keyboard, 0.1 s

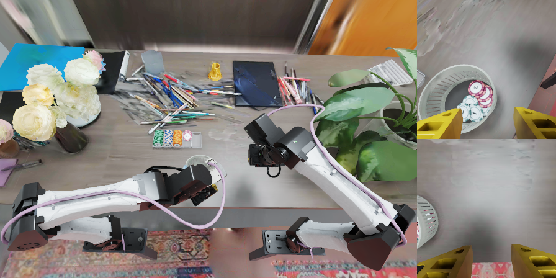R 183 660 333, 0 92 40, 100 0 2, 30. L 16 690 263, 51 72 48, 54 17 -83, 42. Camera 869, 2 86 52, 100 -2 0

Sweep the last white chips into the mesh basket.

R> x1
